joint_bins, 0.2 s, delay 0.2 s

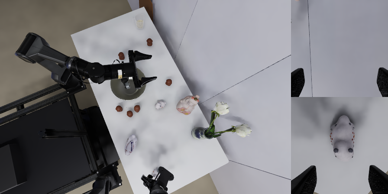R joints -25 88 -46 0 51 -55, 222 -404 96, -2 1 -100, 50 -87 -2, 63. L joints -45 88 -74 81 33 92, 408 65 376, 95 -20 -23, 21 98 1, 87. Camera 279 -163 953, 10 21 -97, 91 -41 0

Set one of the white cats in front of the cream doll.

127 137 133 128 114 127 159 128 128 128 128 128 128 226
